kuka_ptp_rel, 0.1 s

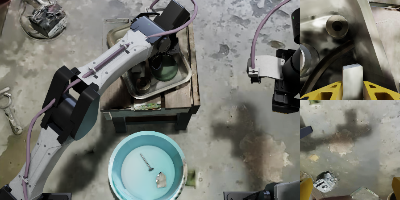R joints -3 93 81 -78 1 -81, 285 -329 493, -1 -1 -100, 98 -21 -1, 91. L joints -40 147 129 -49 -10 -44, 467 -47 373, 42 -11 -90, 6 -99 15, 20. Camera 16 -4 1201, 32 0 -95, -1 -100 0

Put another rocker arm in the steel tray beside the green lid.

R: GRIP(91.2)
L: PTP_REL {A1 -0.01, A2 -0.05, A3 -0.10, A4 0.05, A5 0.00, A6 -0.01}
L: GRIP(0.0)
